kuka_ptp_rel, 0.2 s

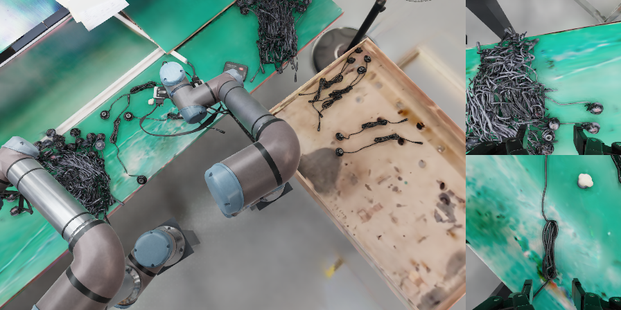R joints 88 -91 128 -127 -90 123, 408 -111 247, -1 0 -100, 83 -56 0, 49. L joints 110 -90 102 -101 -89 20, 408 519 396, -1 0 -100, 0 100 0, 56. Camera -97 -16 1508, 19 -12 -97, -53 -85 0

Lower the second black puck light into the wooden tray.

R: PTP_REL {A1 1.64, A2 4.31, A3 0.46, A4 -5.14, A5 -0.04, A6 2.65}
L: GRIP(55.8)
